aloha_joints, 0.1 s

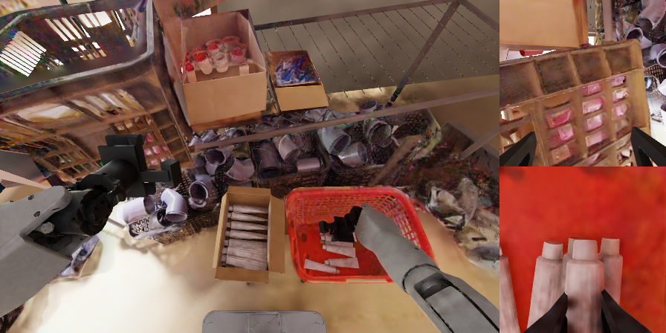R joints -17 -21 32 37 42 7 53, 453 -295 375, -9 23 -97, 100 0 -9, 24. L joints -20 72 -2 -141 -22 47 29, 457 281 986, 82 -7 -56, -57 -4 -82, 78. Torso joints -346. Base. Head 0 58. Camera 163 60 1421, 52 0 -85, 0 -100 0
[-0.346, 1.262, -0.029, -2.467, -0.375, 0.815, 0.511, 0.86, -0.298, -0.368, 0.554, 0.643, 0.730, 0.130, 0.932, 0.26, -0.346, 0.000, 0.000, 0.000, 0.000, 1.020]

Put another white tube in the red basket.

[-0.346, 1.262, -0.029, -2.467, -0.375, 0.815, 0.511, 0.87, -0.311, -0.359, 0.555, 0.621, 0.732, 0.138, 0.920, 0.38, -0.346, 0.000, 0.000, 0.000, 0.000, 1.020]
